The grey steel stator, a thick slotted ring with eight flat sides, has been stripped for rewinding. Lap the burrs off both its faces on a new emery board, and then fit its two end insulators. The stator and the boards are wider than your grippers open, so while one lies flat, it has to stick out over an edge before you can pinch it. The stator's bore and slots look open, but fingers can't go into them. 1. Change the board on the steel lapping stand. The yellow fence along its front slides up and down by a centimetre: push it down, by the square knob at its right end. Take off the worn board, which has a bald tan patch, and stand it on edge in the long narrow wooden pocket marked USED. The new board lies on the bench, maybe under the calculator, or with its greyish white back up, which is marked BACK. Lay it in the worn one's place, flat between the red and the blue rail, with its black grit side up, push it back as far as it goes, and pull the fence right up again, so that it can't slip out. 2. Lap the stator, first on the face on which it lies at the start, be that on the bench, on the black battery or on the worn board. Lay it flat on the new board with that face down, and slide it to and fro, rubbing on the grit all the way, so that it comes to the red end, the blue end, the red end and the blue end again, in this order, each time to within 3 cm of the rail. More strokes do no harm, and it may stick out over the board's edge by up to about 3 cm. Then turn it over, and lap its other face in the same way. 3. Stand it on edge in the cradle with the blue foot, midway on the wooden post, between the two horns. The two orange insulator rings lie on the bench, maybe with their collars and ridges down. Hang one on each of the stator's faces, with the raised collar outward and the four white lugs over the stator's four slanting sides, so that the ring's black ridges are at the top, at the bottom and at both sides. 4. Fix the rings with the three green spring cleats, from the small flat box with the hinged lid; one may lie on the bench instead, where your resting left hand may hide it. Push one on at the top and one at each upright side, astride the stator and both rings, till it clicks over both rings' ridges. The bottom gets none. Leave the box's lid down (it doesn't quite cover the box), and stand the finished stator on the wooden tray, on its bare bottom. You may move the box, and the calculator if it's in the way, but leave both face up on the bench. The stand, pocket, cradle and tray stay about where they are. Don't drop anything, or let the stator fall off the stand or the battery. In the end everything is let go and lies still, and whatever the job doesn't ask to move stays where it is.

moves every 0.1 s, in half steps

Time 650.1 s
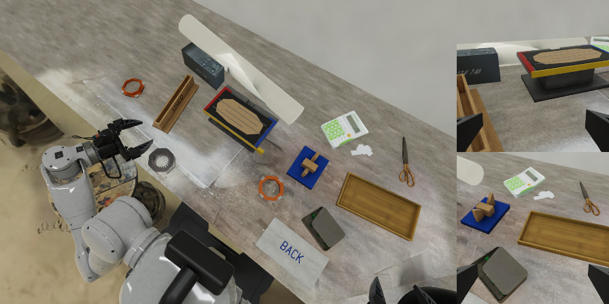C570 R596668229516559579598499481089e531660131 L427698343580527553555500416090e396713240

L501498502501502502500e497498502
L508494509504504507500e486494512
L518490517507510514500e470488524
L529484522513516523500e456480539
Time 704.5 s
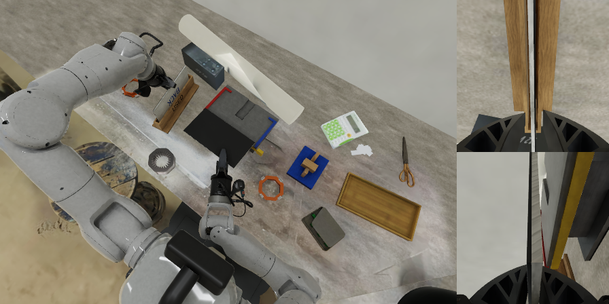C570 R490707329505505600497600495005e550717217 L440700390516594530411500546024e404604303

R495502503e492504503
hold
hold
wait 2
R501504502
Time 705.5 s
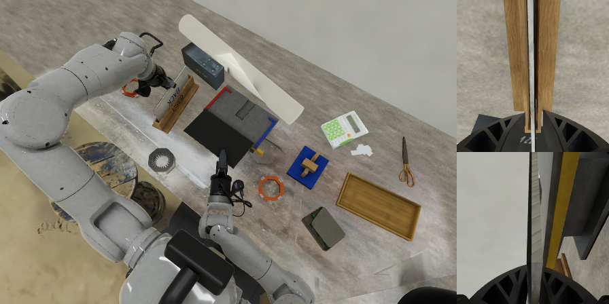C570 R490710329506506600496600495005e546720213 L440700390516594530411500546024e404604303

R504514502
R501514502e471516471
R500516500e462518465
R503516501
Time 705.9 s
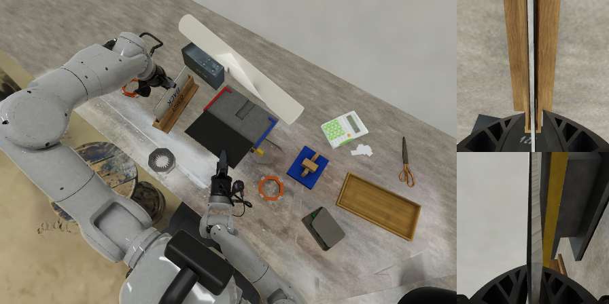C570 R490713329506505600496600495005e541723207 L440700390516594530411500546024e404604303

R504510502
R503506505e479508483
R504504507e473510482
R507504507
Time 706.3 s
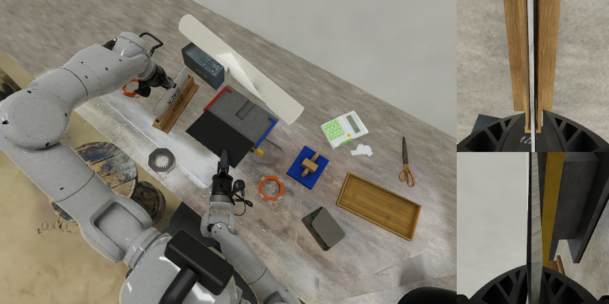C570 R491714330506505600496600495005e538724205 L440700390516594530411500546024e404604303

R508502509
R509502511502500499496
R512502514e489504498
R514504517e487504499
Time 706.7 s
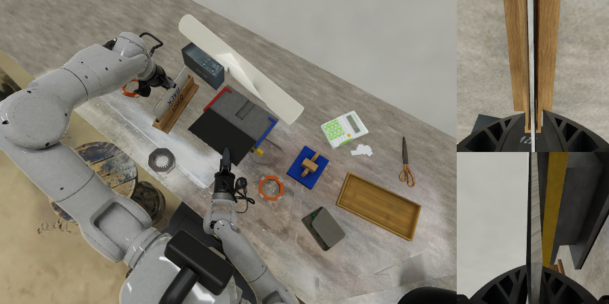C570 R493714333506505600496600496005e537724205 L440700390516594530411500546024e404604303

R515502519502500499496
R516502521
R516502521
R510502512501500497496
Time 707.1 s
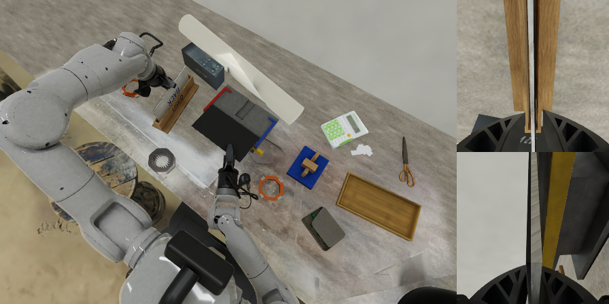C570 R496714337506504600497600496005e537724206 L440700390516594530411500546024e404604303

R509502511
R512502514
R512502514502500499496
R510502512
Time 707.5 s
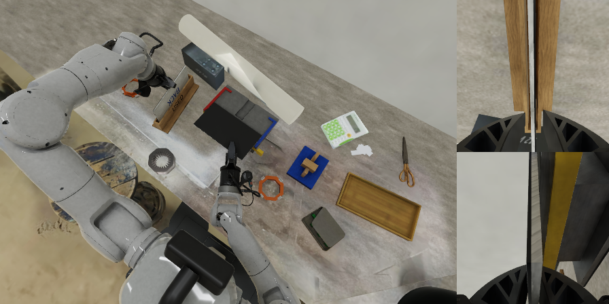C570 R498714339506503600498600497005e537724207 L440700390516594530411500546024e404604303

R509502513
R509502513
R509502511502500499496
R508502509
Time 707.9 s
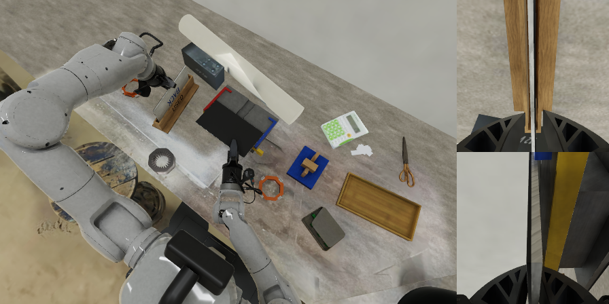C570 R500715341506502600498600498005e538724209 L440700390516594530411500546024e404604303

R506500508
R506500508
R506500508
R504500507
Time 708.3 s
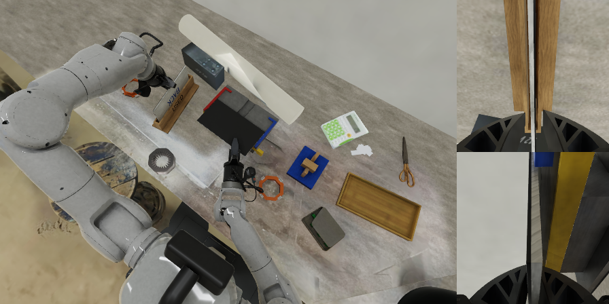C570 R501715343506502600498600498005e538724210 L440700390516594530411500546024e404604303

R504500507
R503500505502500499496
R503502505
R503502505
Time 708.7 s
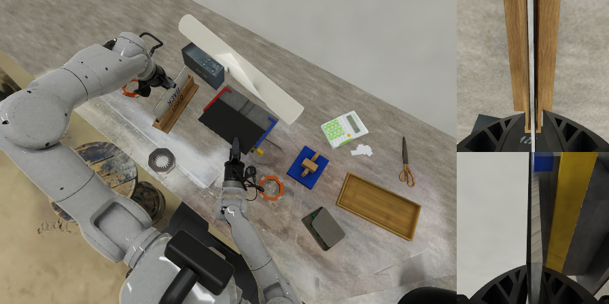C570 R502715344506501600499600499005e538724210 L440700390516594530411500546024e404604303

R503500505
R503500505
R504500507
R506500506
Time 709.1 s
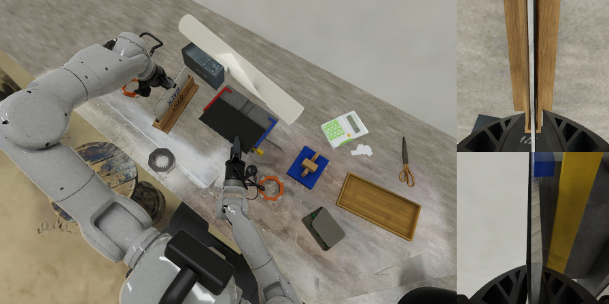C570 R502715345506501600499600499005e538723211 L440700390516594530411500546024e404604303

R506500506
R504500507502500499496
R503502505
hold
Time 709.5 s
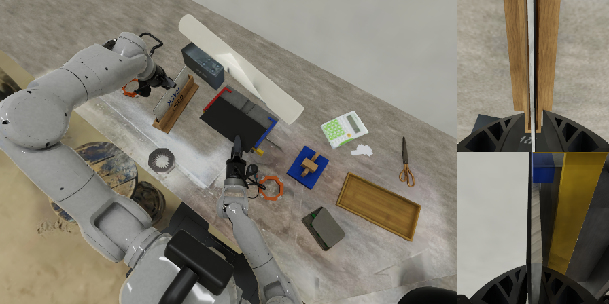C570 R503715345506500600499600500005e538723211 L440700390516594530411500546024e404604303

hold
hold
R500500500500500500524
R500500500500500500524
R500500500500500500518
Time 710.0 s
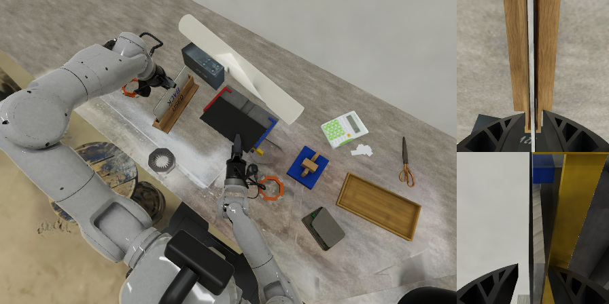C570 R503715345506500600499600500025e538723211 L440700390516594530411500546024e404604303

hold
hold
hold
R470502498e486504507
R414502492e454508518
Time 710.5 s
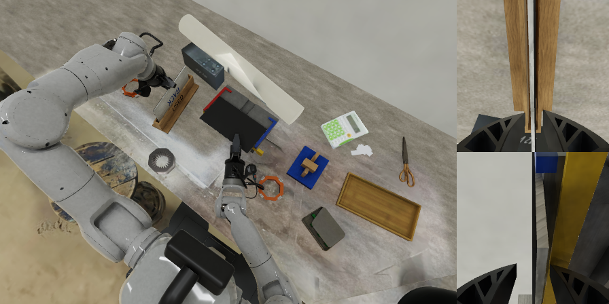C570 R500715345507500600500600500028e536724212 L440700390516594530411500546024e404604303

R394500488500500500500e447510521
R434500491e469504511
R482502498
R500506500
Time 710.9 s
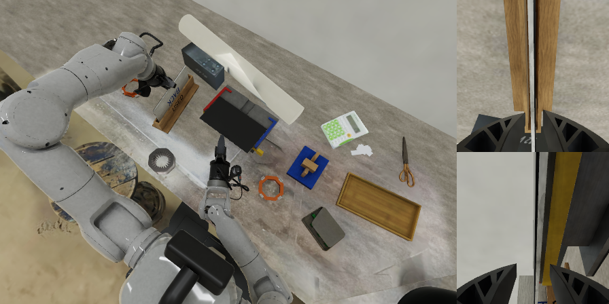C570 R489715344507500600500600500028e530725214 L440700390516594530411500546024e404604303

R500504500
hold
hold
hold
R503502505500500500473
